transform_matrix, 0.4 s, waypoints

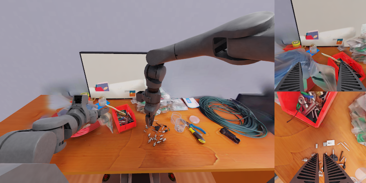R 237 -59 64, -1 0 -100, 80 -60 -1, 13. L 252 247 171, 88 -1 -48, 0 -100 1, 119. Base. Camera -240 24 575, 86 -1 -50, -1 -100 1
right matrix: 0.603 0.798 -0.007 0.237 0.798 -0.603 -0.001 -0.059 -0.005 -0.005 -1.000 0.064; gripper: 0.013
left matrix: 0.476 -0.004 0.879 0.252 0.007 -1.000 -0.009 0.247 0.879 0.010 -0.476 0.171; gripper: 0.119
base: 0.000 0.000 0.000

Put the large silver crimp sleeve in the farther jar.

right matrix: 0.614 0.789 -0.007 0.235 0.789 -0.614 -0.007 -0.047 -0.010 -0.001 -1.000 0.055; gripper: 0.014
